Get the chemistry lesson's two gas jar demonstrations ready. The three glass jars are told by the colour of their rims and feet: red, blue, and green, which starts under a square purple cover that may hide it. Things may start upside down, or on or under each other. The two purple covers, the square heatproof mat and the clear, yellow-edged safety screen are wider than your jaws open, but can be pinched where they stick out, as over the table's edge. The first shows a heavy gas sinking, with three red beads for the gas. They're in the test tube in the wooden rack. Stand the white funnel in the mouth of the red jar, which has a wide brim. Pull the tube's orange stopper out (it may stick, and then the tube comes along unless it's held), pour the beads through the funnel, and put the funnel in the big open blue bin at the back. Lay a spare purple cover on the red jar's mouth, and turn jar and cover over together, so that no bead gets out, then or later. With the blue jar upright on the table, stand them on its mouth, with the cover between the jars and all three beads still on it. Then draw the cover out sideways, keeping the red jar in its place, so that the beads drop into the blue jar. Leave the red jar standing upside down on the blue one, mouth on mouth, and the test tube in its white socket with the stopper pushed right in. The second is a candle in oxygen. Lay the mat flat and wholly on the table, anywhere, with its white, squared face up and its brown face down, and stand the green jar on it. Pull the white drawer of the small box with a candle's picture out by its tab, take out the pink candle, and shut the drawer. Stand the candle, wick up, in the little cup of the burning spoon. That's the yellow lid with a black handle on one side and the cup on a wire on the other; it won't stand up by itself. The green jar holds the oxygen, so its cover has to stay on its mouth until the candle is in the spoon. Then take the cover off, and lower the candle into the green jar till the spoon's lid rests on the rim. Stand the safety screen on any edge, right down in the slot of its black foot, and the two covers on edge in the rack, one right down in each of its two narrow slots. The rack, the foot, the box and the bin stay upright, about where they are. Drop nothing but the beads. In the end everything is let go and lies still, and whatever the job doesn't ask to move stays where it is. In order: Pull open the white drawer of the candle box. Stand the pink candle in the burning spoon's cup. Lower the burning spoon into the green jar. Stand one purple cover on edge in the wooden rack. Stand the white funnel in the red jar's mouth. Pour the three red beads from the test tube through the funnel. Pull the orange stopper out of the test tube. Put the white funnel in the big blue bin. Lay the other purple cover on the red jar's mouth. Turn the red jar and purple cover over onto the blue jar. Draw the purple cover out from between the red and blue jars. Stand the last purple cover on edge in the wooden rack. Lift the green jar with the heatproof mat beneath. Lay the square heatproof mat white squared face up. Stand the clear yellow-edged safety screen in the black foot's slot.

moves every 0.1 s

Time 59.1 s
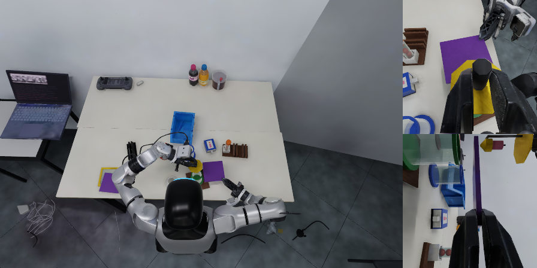C562 R532753325423503564498400502005e572709283 L501730332584553487486497401015e428716314

R539494515500509500495 L506519495
R536494509500508500495 L504512497
R532494503501507500495 L502505498
R528495499501506500495 L502501498
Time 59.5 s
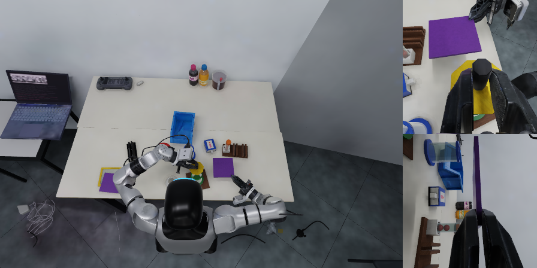C562 R543752328428502570499400502005e572708283 L501734331584553487485498401015e428718313

R524496498501505500495 L501501499
R519497498500504500495 L501501498
R517498498500504500495 L501501498
R515498498500504499495
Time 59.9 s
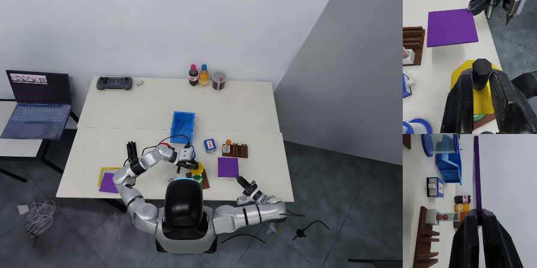C562 R547751328431501572500400502005e572708282 L502734331584553486485498401015e428718313

R515499497500504499495
R515498497500503499495
R515499497500503499495
R514498498500503499495
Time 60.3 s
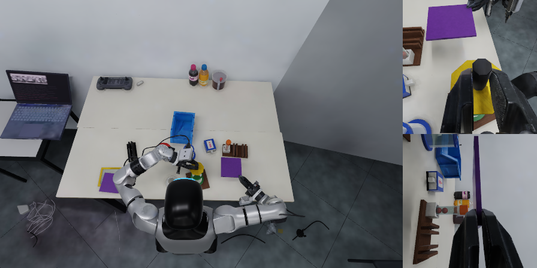C562 R551751327432501574500400502005e572708282 L502734331584553486485498401015e428718313

R511499498
R508499498
R507500498
R506500498
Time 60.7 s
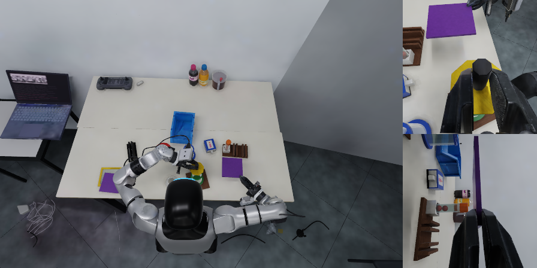C562 R551751327433501574500400502005e572708282 L502734331584553486485498401015e428718313

R506499499
R506499499
R504500499
R503500499
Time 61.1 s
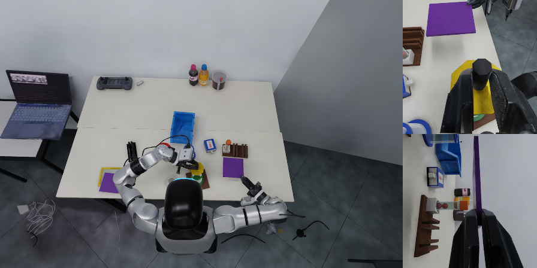C562 R553751327434502575499400502005e572707282 L502734331584553486485498401015e428718313

hold
hold
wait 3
L501505503
L502510505
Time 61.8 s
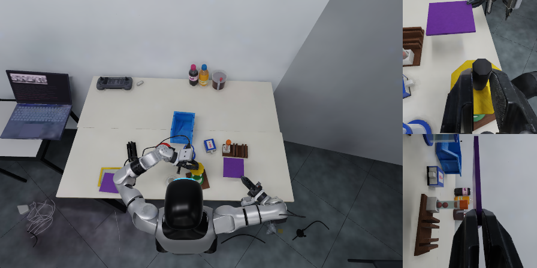C562 R553751327434502575499400502005e572707282 L502735331584553486484499401015e429719313

L501518506
L500524505
L500528503
L500528502
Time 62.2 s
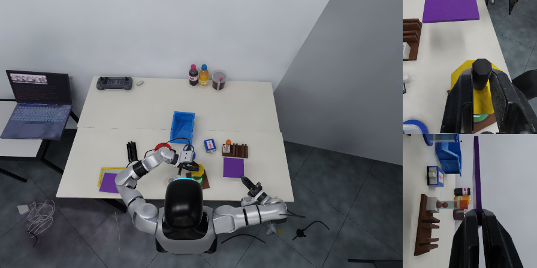C562 R553751327434502575499400502005e572707282 L502744332584552486485498401015e429724312

L500519502
L500516501
L500515501
L500516501
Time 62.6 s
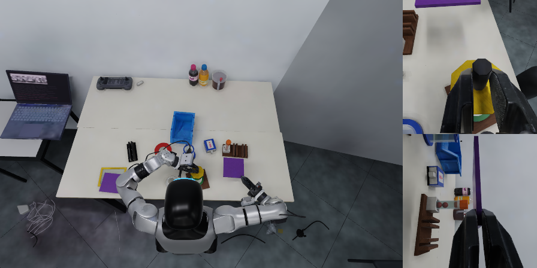C562 R553751327434502575499400502005e572707282 L502750332584553486484498401015e429727311

L500512501
L500510501
L500509501
L500509500
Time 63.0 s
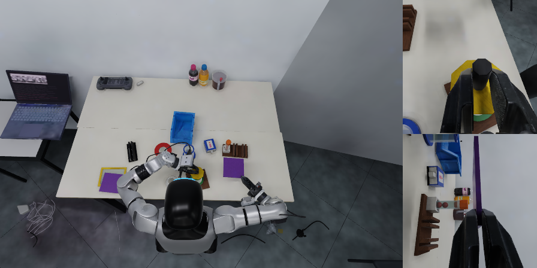C562 R553751327434502575499400502005e572707282 L502754332584553486485498401015e429729310

L500506500
L500506500
L500506500
L500505500
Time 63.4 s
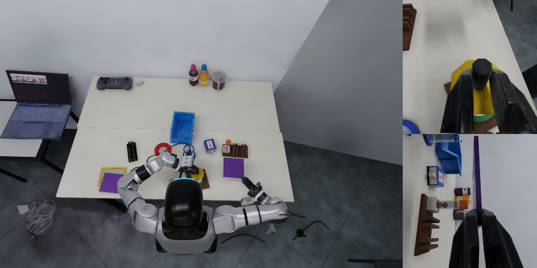C562 R553751327434502575499400502005e572707282 L503755332584552486484500401015e429730310

L499505500
L498505500
L498505500
L498505500
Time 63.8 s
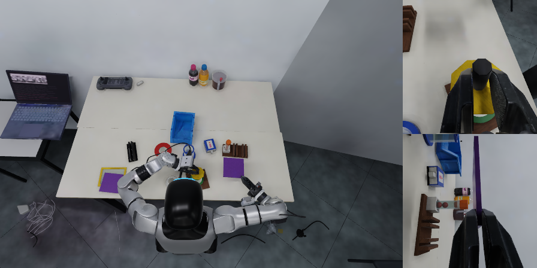C562 R553751327434502575499400502005e572708282 L503755332585552486484500401015e429730310

L498505500
L498504500
L499504500
L499504500
L499504500
L498504500
L498504500
L499504500
R502499504503504502495 L498504499499499502518
R504498508506507504495 L498504500499499502518
R507497513510512506495 L499501499499500501515
R507496516513514507495 L502495501
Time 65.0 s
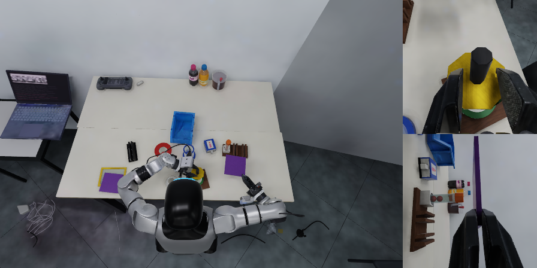C562 R555750329441494581504400495005e572710282 L502758332583554486485497401031e429730309

R510495518515517507495 L494488502
R510494519516517508495 L487483503
R510490522517517508495 L480476503
R509487525518517508495 L480473502
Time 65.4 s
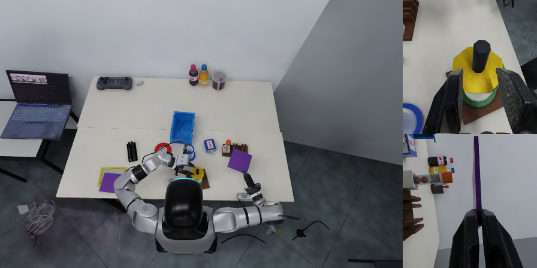C562 R558751334460477589510403480005e572717282 L496753333583555487486498401031e426727308

R510486525516518508495 L482476502
R511488523514519509495 L485479501
R512488523510520510495 L492486500
R511489522507521512495 L497491500
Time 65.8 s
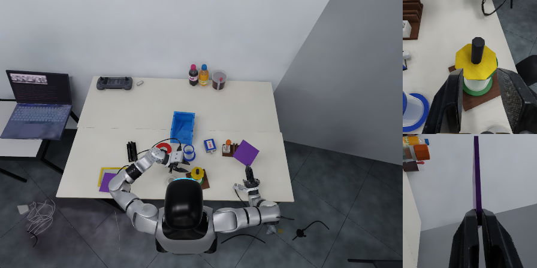C562 R562748341484462591512408464005e571723282 L491748334583554487486498401031e423724307

R510489523503520513495e498511496 L501495500
R509489524501520514495e498510495 L501495500
R509485525500519514495 L501497500
R507482526499518515495
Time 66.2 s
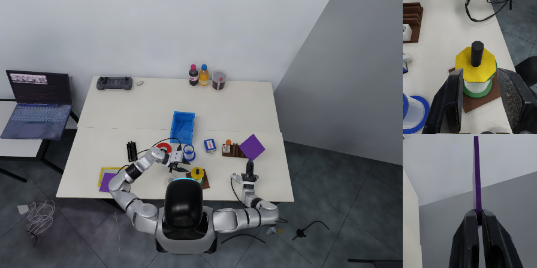C562 R566747348512464592517409462005e571726282 L492747334584553486485498401031e423724307

R506486523496516516495
R505487521495515518495
R504488520495514518495
R503489519494513519495e497505506
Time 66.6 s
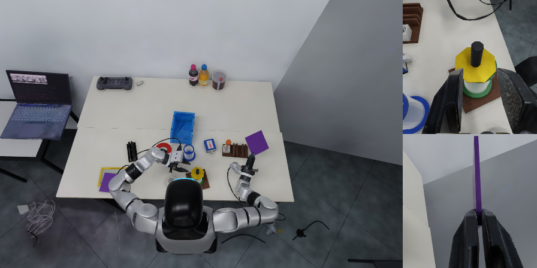C562 R569745354536476590527410466005e570725284 L492747334584553486485498401031e423724307

R502490517494511520495e497505505
R501488516495509521495
R500487515495507521495
R497488514495505522495
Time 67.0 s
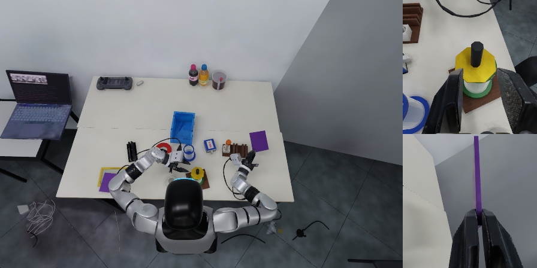C562 R571745358550496586543414471005e570726286 L492747334584553486485498401031e423724307

R496489512495504523495
R496489512495504523495
R496489511495503523495
R496489510495502523495
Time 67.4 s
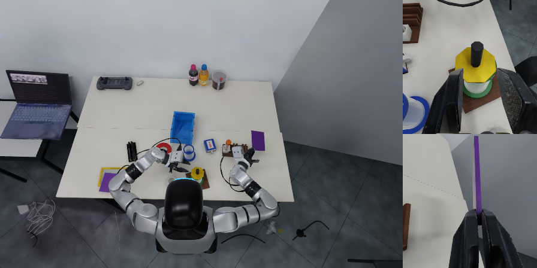C562 R571745361553520582563426477005e570724289 L492747334584553486485498401031e423724307

R496491509496501523495
R497490509496501523495
R496491508497500523495
R495491508497499523495
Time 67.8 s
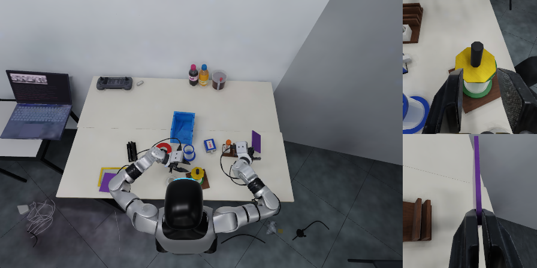C562 R570746362547541578580443482005e570721290 L492747334584553486485498401031e423724307

R494492507497498523495
R493491507497497523495
R493491506498497523495
R492491506498496523495e500497500
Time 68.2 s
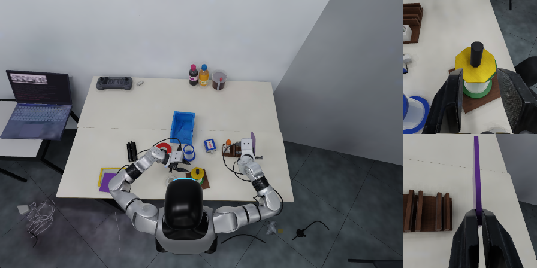C562 R569748362533559574592464487005e570718289 L492747334584553486485498401031e423724307

R492491506498496524495e500499501
R493491506498497524495
R493492505498497523495
R492491506499497522495
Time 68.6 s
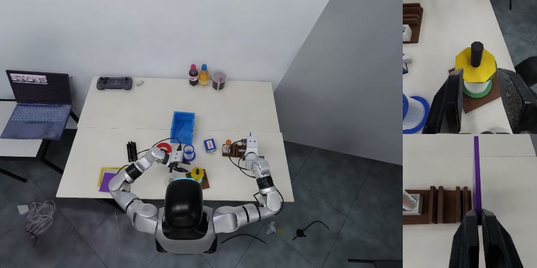C562 R568750362515571569599489491005e570718290 L492747334584553486485498401031e423724307

R493493506501497515495
R495494506502498508495
R495495506504498504495
R496497506504499503495e498510503
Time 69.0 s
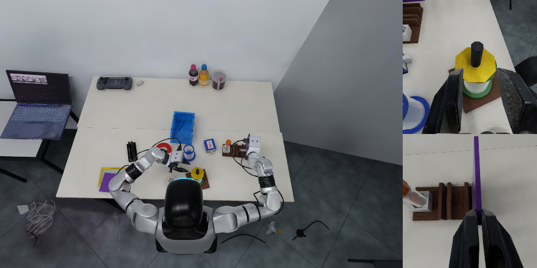C562 R567753362507574567600498492005e570718290 L492747334584553486485498401031e423724307

R497497507504499503495e497511503
R497493507504499502495
R500491506504499501495
R499490506505499501495
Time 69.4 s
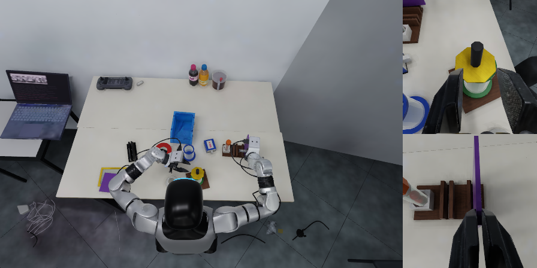C562 R567754362505574567600501492005e570720290 L492747334584553486485498401031e423724307

R499489506505500501495
R498488506505500500495
R498487507505500500495
R498487507505499500495
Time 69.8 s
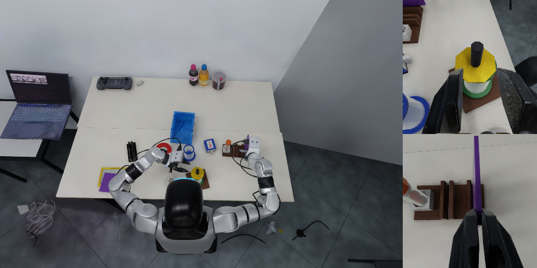C562 R567754362505573568600501492005e570721290 L492747334584553486485498401031e423724307

R498489506504499501495
R498493504
R498496502
R499498501
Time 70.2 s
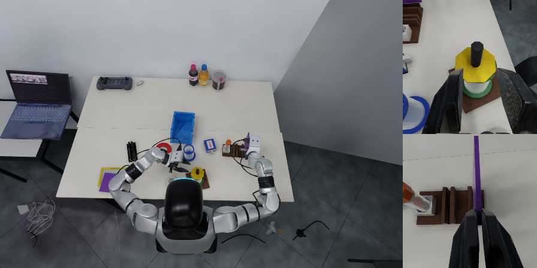C562 R567752363504572570600501492005e570720290 L492747334584553486485498401031e423724307

hold
hold
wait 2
R500505500
R501509501500500499495
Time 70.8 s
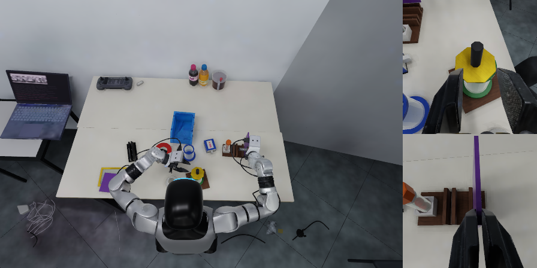C562 R566752364504571570600502493005e570721290 L492747334584553486485498401031e423724307

R501511500
R501512499
R500511498
R500511499
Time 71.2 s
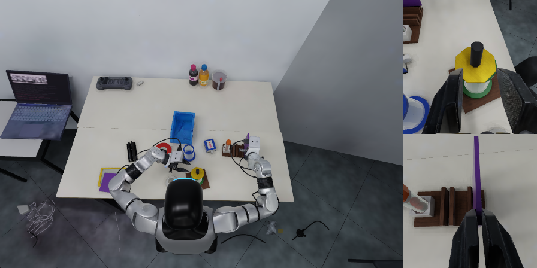C562 R567755364505571571600501492005e569722290 L492747334584553486485498401031e423724307

R500511499
R500512499
R500509498
R500506498
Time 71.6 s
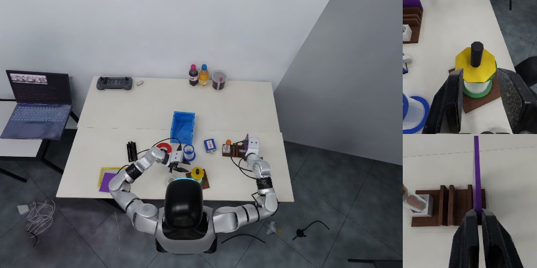C562 R567757364505571571600501492005e569723290 L492747334584553486485498401031e423724307

R500504498
R500504498
R500504498
R500504498
R500503499
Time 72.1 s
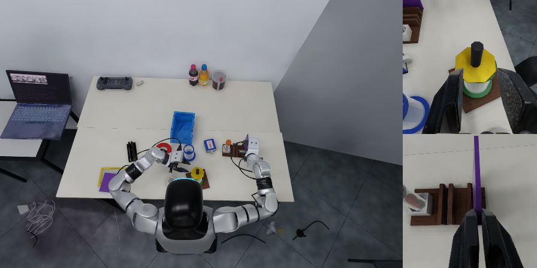C562 R567758364505571570600501492005e569723290 L492747334584553486485498401031e423724307

hold
hold
hold
hold
R500502500 L489506498500498501535
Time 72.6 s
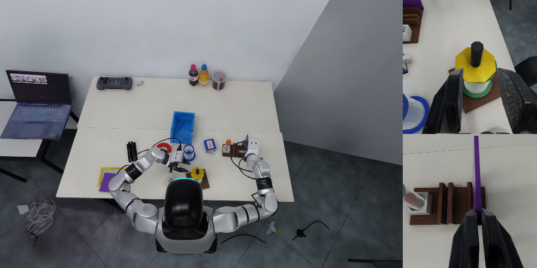C562 R567758364505571570600501493005e569724290 L491747334583553486485498401037e422724306

R500505500 L479513496500497503535
R500506500 L471517494501496504522
R500507500 L469518494502496504505
R501505500 L472516495502497503500
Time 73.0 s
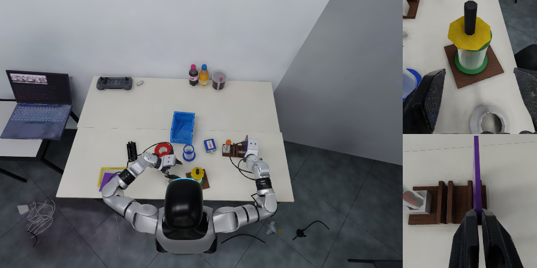C562 R566760364505571570600501493005e569724290 L481754332581557491491496400065e417723299

R501503500500500500519 L472516495502497503500
R501503499499500500519 L470517495502496504500
R501503499499500500514 L467518495502495505500
R501502499 L468518496502495504500
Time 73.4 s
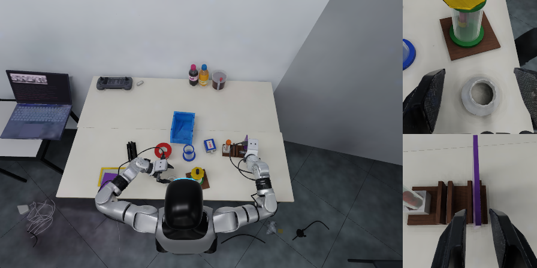C562 R567760364505571570600501493022e569725289 L470760329579561495496497400066e413722292

L470517496502496504500
L475514498502497503500
R500495493 L480511499502497503500
R499490489 L484509499501498502500
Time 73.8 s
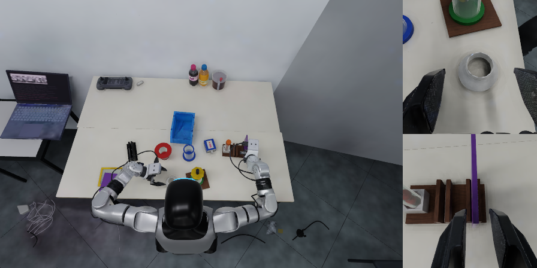C562 R567760363505572570600500493022e569724289 L463765328577564499500498400066e411721288

R497486488 L485508498501498503500
R496485492 L488507499
R497487493 L492505499
R498489494 L495503500
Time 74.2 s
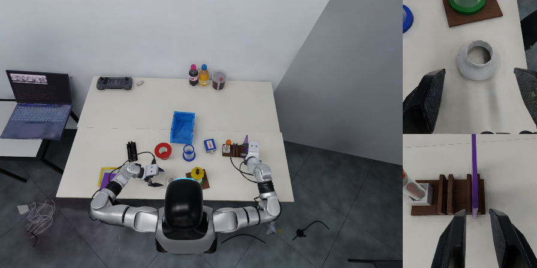C562 R566757359505572570600500493022e571722286 L460766327576565500501499400066e411720287

R498490494 L497502499
R499491494 L497502499
R499490494 L497502499
R499491495e500503498 L497502499
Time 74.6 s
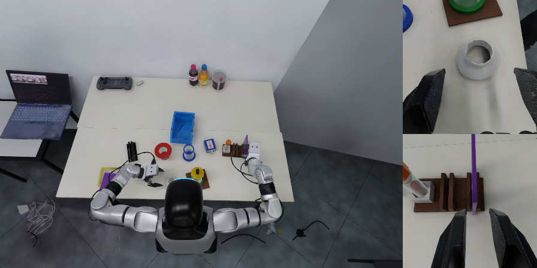C562 R566755357505572570600501493022e571721284 L460767327576565500501499400066e411720287

R499493497e499504499 L498501500
R499496499 L498501500
R502497499
R501498500
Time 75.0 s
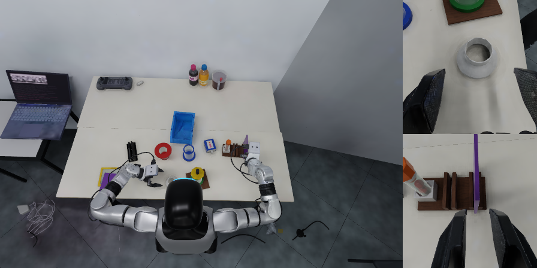C562 R566754357503572570600502493022e571722284 L459767327576565500501499400066e411720286

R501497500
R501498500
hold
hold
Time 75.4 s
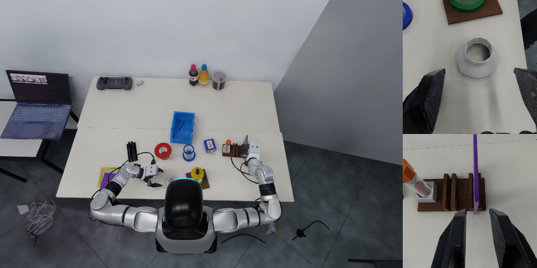C562 R566753357504571570600502493022e571722284 L459767327576565500501499400066e411721287

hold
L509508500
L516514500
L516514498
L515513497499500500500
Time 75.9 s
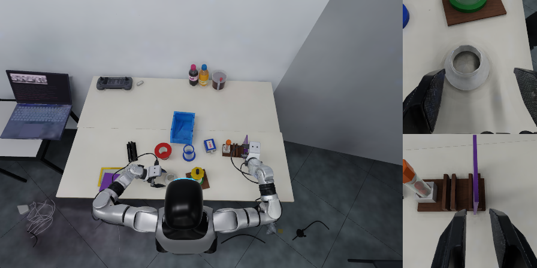C562 R566753357504571570600501493022e571722284 L463770327576566501502499400066e412723288

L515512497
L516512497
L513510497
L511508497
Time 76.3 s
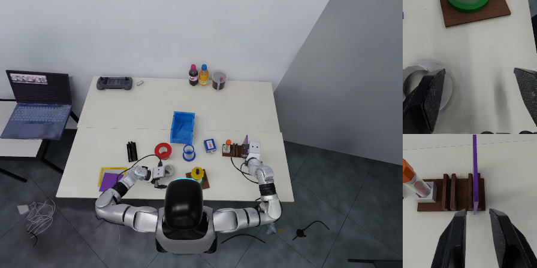C562 R566753357504571570600501493022e571722284 L466774327575566502503499400066e413726289

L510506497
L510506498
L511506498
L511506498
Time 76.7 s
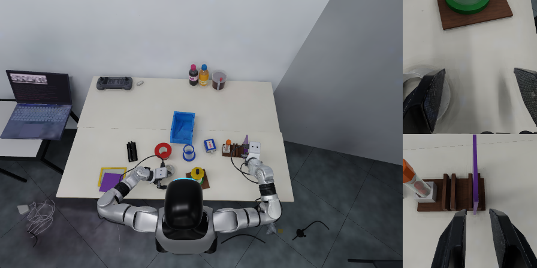C562 R566753357504571570600501493022e571722284 L469776327576566501503499400066e414728289

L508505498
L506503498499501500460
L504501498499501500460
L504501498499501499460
